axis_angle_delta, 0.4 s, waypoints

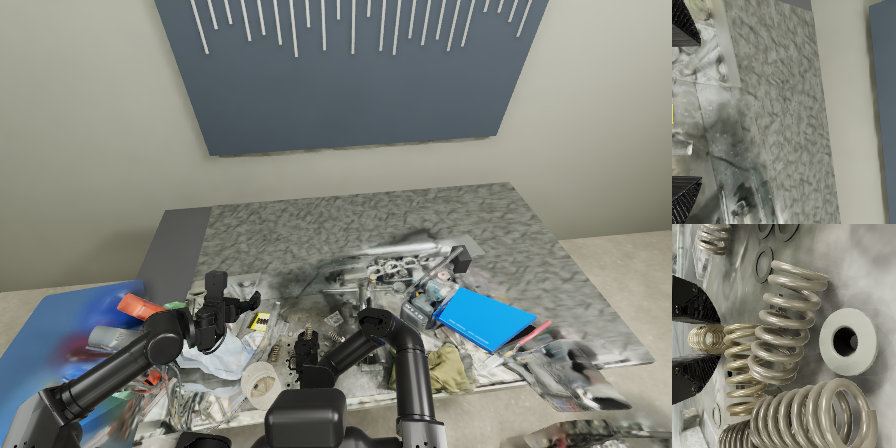R 479 35 22, 74 -1 -68, 1 100 -1, 26. L 478 228 364, 81 -10 -58, -15 -99 -3, 105. Camera -83 -59 1214, 70 -3 -71, -6 -100 -2

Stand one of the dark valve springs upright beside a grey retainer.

right position: 0.1 -0.1 0.9; rotation: 0.56 0.40 -0.73 1.2; gripper: 1.6
